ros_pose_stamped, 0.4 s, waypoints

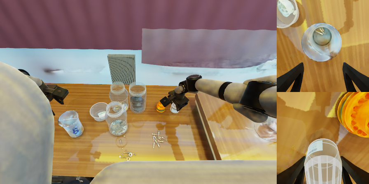R 565 -162 37, 0 -1 -100, 90 44 -1, 52. L 432 410 203, -5 -20 -98, -97 23 0, 59. Base. Camera 64 58 672, 70 0 -71, -1 -100 0
right_pose: {position: {x: 0.5650, y: -0.1621, z: 0.0374}, orientation: {x: 0.528, y: 0.849, z: -0.005, w: 0.002}}
right_gripper: {position: 0.0519}
left_pose: {position: {x: 0.4321, y: 0.4099, z: 0.2033}, orientation: {x: 0.618, y: -0.779, z: 0.065, w: 0.083}}
left_gripper: {position: 0.0586}
base: {forward: 0.0000, left: 0.0000, turn_left: 0.000}

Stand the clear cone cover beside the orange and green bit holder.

right_pose: {position: {x: 0.5654, y: -0.1611, z: 0.0318}, orientation: {x: 0.527, y: 0.850, z: -0.007, w: 0.000}}
right_gripper: {position: 0.0463}
left_pose: {position: {x: 0.4320, y: 0.4099, z: 0.2032}, orientation: {x: 0.618, y: -0.779, z: 0.065, w: 0.083}}
left_gripper: {position: 0.0598}
base: {forward: -0.0001, left: 0.0003, turn_left: 0.000}
